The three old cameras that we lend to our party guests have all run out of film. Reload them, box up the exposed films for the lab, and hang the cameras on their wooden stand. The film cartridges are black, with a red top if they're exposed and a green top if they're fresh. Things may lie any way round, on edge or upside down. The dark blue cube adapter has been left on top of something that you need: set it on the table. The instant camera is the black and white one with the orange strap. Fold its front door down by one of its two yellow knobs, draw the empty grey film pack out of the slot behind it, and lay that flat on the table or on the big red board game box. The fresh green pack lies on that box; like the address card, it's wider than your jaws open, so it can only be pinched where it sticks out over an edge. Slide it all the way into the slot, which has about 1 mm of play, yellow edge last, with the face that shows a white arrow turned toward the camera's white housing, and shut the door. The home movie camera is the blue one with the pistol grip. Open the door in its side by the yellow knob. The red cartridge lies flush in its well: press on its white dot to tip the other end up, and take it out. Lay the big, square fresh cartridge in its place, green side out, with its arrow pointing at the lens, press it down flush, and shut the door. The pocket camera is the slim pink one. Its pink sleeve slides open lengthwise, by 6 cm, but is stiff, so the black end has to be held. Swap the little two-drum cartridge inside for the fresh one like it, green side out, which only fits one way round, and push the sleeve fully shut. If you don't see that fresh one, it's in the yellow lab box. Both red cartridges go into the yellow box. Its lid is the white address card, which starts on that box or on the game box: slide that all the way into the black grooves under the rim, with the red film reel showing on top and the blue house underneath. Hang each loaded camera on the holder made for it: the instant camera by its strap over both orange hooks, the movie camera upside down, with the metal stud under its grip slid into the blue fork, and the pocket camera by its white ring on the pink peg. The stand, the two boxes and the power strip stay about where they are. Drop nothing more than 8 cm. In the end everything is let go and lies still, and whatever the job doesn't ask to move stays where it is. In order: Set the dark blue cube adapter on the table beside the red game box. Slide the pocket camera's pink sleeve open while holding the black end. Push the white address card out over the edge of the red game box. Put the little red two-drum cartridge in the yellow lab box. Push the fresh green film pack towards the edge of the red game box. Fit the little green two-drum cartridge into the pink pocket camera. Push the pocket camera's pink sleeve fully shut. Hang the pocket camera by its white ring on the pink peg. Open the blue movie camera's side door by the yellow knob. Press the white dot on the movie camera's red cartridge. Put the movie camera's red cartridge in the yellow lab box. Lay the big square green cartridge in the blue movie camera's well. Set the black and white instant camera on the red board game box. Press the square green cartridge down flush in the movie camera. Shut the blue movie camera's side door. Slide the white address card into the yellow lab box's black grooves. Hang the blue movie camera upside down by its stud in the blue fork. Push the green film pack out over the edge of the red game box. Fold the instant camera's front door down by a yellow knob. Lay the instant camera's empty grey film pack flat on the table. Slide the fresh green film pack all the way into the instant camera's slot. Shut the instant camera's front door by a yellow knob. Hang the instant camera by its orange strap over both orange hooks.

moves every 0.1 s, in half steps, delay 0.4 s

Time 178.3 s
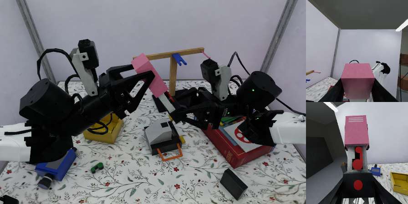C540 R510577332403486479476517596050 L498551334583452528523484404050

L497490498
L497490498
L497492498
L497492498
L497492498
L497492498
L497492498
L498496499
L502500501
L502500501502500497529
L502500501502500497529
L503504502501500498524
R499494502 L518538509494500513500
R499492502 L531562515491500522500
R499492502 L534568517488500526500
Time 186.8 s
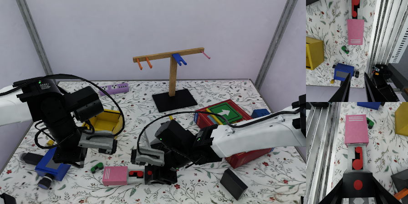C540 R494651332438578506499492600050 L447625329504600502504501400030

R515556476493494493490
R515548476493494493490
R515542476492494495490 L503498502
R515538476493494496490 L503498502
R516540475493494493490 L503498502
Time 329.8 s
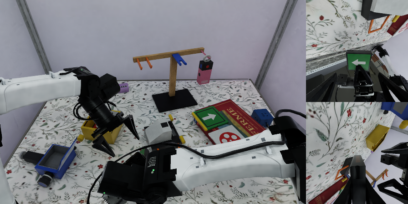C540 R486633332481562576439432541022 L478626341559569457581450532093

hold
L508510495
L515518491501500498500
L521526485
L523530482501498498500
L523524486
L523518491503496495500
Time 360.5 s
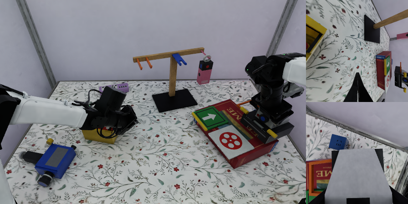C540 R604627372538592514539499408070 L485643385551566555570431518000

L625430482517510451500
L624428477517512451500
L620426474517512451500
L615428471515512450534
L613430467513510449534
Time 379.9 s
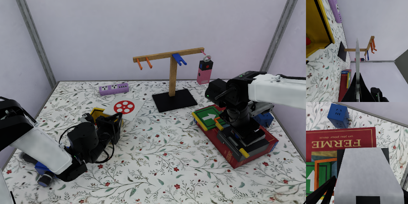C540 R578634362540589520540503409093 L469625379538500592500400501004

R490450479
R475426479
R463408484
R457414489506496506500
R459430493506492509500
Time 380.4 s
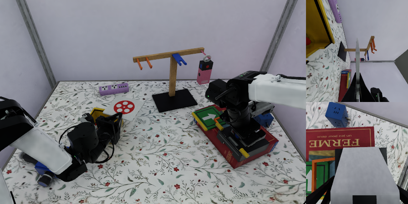C540 R579634361541590518540500408093 L469625379538500592500400501004

R455450507507482511500
R446456522510474518500
R434458536515466521500
R427458548518460523500
R417456556522454526500
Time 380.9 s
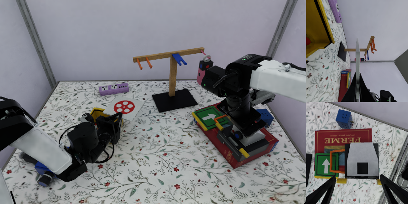C540 R571620360536590522543505410093 L469625380538500592500400501004

R411454562524452525500
R407452564527450524500
R406448566530448524500
R403446567531446522500
R403444567534444521500
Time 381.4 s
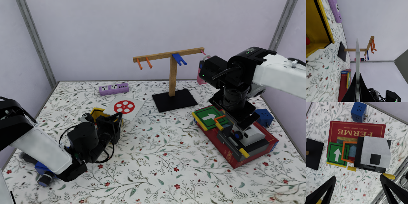C540 R564616364524592530557512419093 L469625380538500592500400501004

R402438568535444520500
R401438567538444519500
R402434566540444516500
R400434564541444514500
R400434564543444511500
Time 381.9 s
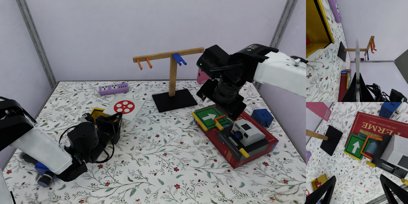C540 R552613373505590543576525440093 L469625380538500592500400501004

R400432564546444510500
R401434563547444508500
R400438560548444507500
R403440557549446505500
R406444554547448504500
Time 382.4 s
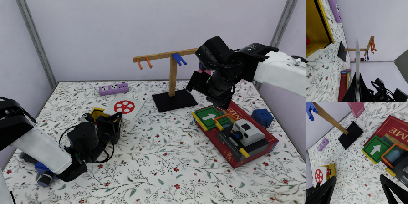C540 R539606381484581556589537472093 L469625380538500592500400501004

R423454543540460504500
R429460538538464503500
R434462534537466502500
R436466530534468503500
R443476526528474501500
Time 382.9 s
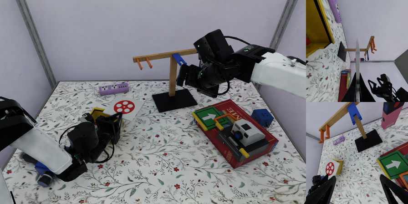C540 R529600388468571563592539503093 L469625380538500592500400501004

R448482522525476502500
R451484521525478502500
R451484521525478502500
R451482521525478502500
R449482520525478502500
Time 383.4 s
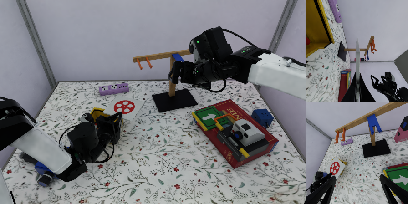C540 R523596391459562567591535523093 L469625380538500592499400501004

R456484517521482504500
R460486515518486505500
R465488514515490507500
R468488513512492507500
R469490511510494506500
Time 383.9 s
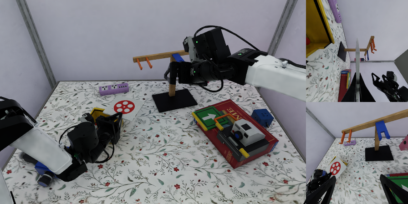C540 R520594393454557568589530534093 L469625380538500592499400501004

R470490510510494506500
R473492509508496505500
R481488507508496505500
R491486506506498506500
R497488505
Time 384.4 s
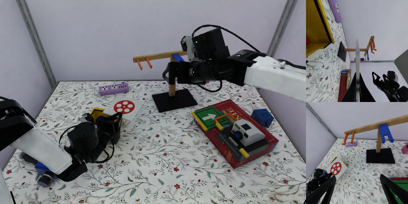C540 R518594394452555568588528538093 L469625380538500592499400500004

R501494503
hold
R504502500
R506502499
R506502499
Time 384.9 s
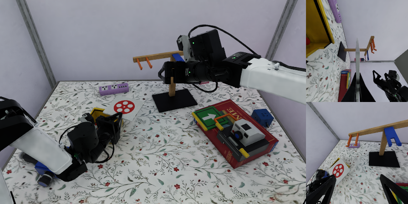C540 R514593395449551569586529542093 L469625380538500592499400500004

R504502498
hold
hold
R489494502512492496500
R476490508524480492500
R466484512536472488500
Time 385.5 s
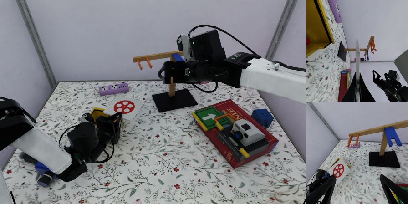C540 R514593395449551569586529542093 L469625380538500592499400500004

R459478516544468487500
R454482516549466486500
R454488516550466484500
R454492513551466483500
R455490512554466482500
R457488508556468483500
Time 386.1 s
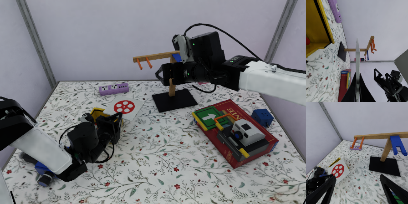C540 R511592395443544570582519554093 L469625380538500592499400500004

R459490505556468483500
R461494501556470483500
R461496499557470482500
R464500496557472482500
R464502494558472483500
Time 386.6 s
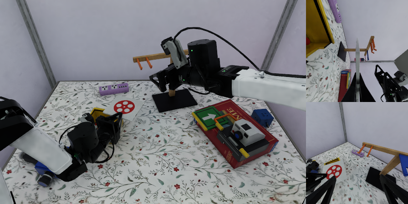C540 R505592397434532568570493571093 L469625380538500592499400500004

R466508490558474483500
R468510487558474483500
R470512483558476483500
R471512482561476482500
R473516478561476482460
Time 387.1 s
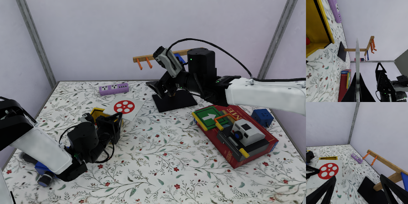C540 R499595396426520564554461575093 L469625380538500592499400500004

R476520475561476482460
R478526472559478481467
R480528468561478482491
R482530465561480482495
R485534464561480482500
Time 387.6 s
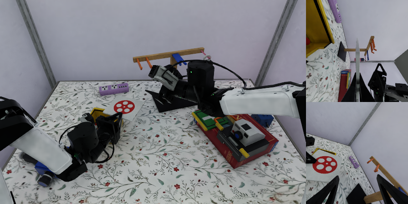C540 R497600394420512559540436566067 L469625380538500592499400500004

R487538461561480482500
R491538459561482482500
R493544455560482484500
R494546454560482484500
R495544456557484484500
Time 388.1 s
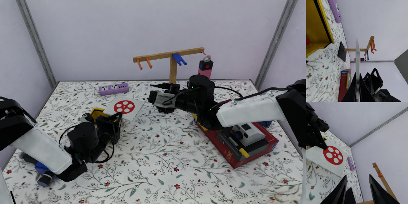C540 R495609389415505552523414546046 L469625380538500592499400500004

R494540461552486485500
R494528468542490489500
R484516480533492493500
R478512491525494494500
R473512497519496496500
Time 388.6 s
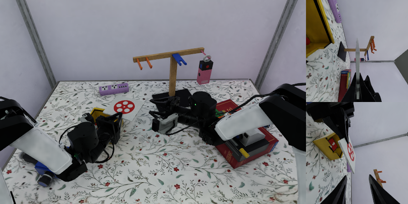C540 R496621381410502544507402520046 L469625380538500592499400500004

R476508501515498498500
R472496506512498500500
R471482512510500504500
R469474516508500505500
R469478516507500504500
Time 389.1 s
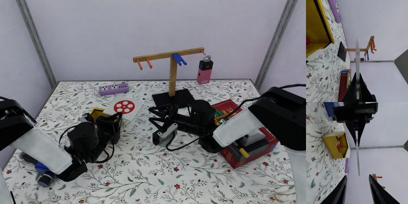C540 R495628378409502540499400504046 L469625380538500592499400500004

R475486513
R482492510
R486496508
R487496509
R486496508
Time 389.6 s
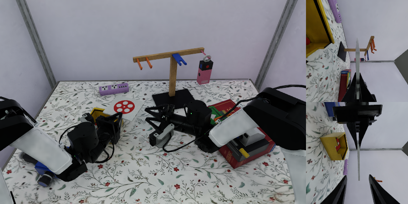C540 R492626378408500539500400501046 L469625380538500592499400500004

R487496509
R489496507
R494498506
R498500506
R500502504
R501502503
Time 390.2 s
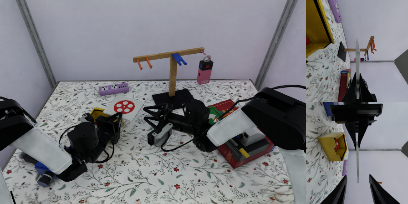C540 R490626379408499539501400500046 L469625380538500592499400500004

hold
hold
hold
hold
R494500501
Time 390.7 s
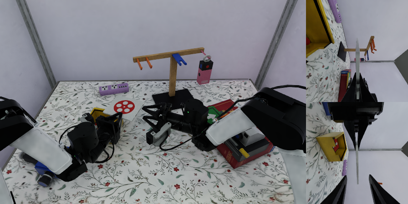C540 R490625379408499539501400500046 L469625380538500592499400500004

R490500505
R484500506
R481500507
R481500507497500501500
R481500507
R483502508
R483502508
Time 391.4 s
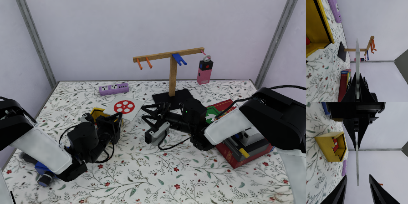C540 R488625380408499539501400500046 L469625380538500592499400500004

R483504508
R483502508496498500500
R490502505
R490502505
R488502504
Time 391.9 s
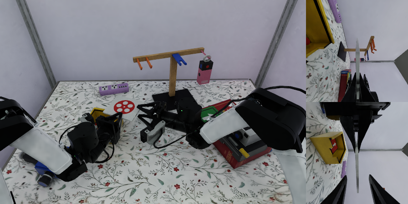C540 R484625382408499539501400500046 L469625380538500592499400500004

R488502504
R492500502
R497502498
hold
hold
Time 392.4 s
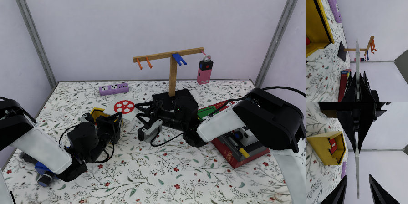C540 R482625383408500539500400500046 L469625380538500592499400500004

hold
R498500499496500502460
R498500499496500502460
R498500499499500502469
R500500500499500502495
hold
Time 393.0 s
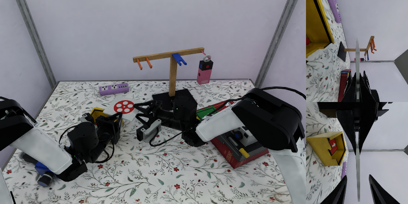C540 R481626383408500539500400501031 L469625380538500592499400500004

hold
hold
hold
hold
hold
hold
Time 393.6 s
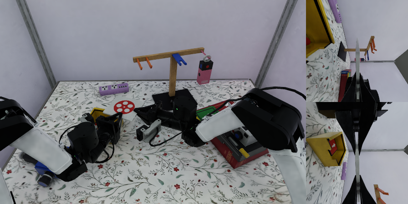C540 R481626383408500539501400501005 L469625380538500592500400501004

L500500500501500498540
L500500500501500498540
L500502500500500500537
R502494501 L500508500498500503507
R502492501 L500512500
R502492501 L500512500
R502492501 L500512500
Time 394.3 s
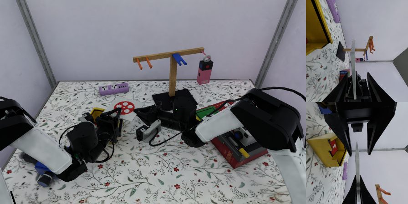C540 R481627383408500539501400504005 L469624380538498592498400499045

R502492501 L500512500
R502494501 L494512487
R502492501 L488512474
R502494501 L483510463
R502494501 L478508453
R502494501 L474502443
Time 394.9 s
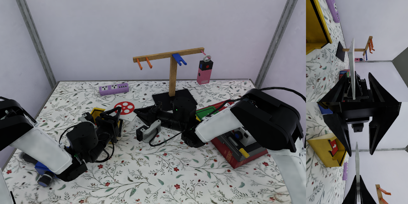C540 R481627383408500539501400503005 L469624380538498592498400499048

R502494501 L471500437
R500494500 L472500432498500511500
R500494500 L475496432498502518500
R500494500 L480502449496502536500
R502494501 L484518466494502551500
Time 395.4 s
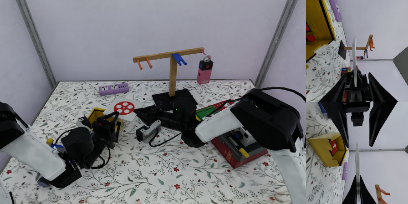C540 R481627383408500539501400502005 L467625373540500592499400500048

R513504499500496500496 L488540485492502566500
R525516497503492499496 L492554495489502573500
R533532493503488499496 L497546505491504575500
R544548490504486498496 L498534511493506571500
R540564490502488497496 L495526516493508571500
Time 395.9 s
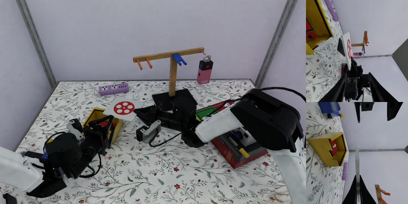C540 R481627383408500539501400502005 L465619362543503590511401498048

R532576487499488497496 L490524520491508570500
R517580485498488496496 L483520523491510570500
R508584484496490495496 L482518522489512569500
R506574487496494495496 L477516521487514570500
R504566490498496496496 L474514522485514569500
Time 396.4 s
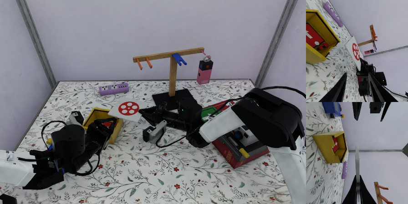C540 R486628384407498536502400499005 L465621364541519589543410500048

R505552492 L470510521483516568500
R505542492 L464510520483516568500
R505532492 L458510521480518565500
R505528492 L455510519478520564500
R504530493 L449512520474522564460
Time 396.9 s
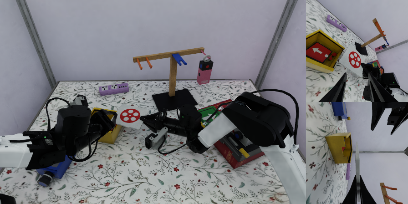C540 R486638383406499533501400500005 L462619370535538586574433500048

R504530493497496498496 L447518521471524564460
R504526493 L442524520468526562465
R503514495 L438524520464526560491
R504504498 L435526520463528555500
L433526519461528551500
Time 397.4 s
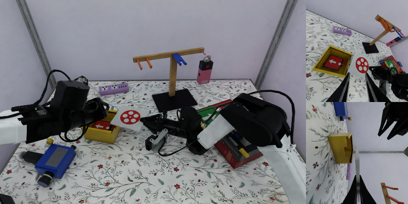C540 R486639382406499533501400499005 L455614376528552580590457497022

L433536519460528544500
L434542518459528538500
L441552515463526529500
L453556511467524522500
L466552505473520513500
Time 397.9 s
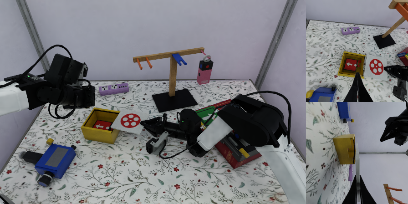C540 R487642381405500531500400500005 L442612385517572567599487490000

L480548502480516509500
L488540500485512505500
L491536499491508504500
L491538499491506504500
L491542499489502502500
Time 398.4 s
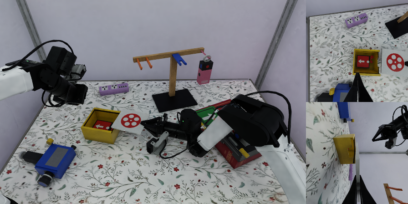C540 R487642382405500531500400500005 L433618389512583554598497482000

L490548501489502502500
L488550500490502501500
L489550498490502501500
L491544499492500502500
L496536500493500500500
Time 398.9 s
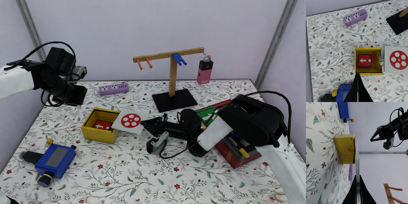C540 R487642382405500531500400500005 L432620389513585551597498478000

L496532500493500500500
L497532498493500500500
L495532497493500500500
L495532497493500500500
L495528497493500500500
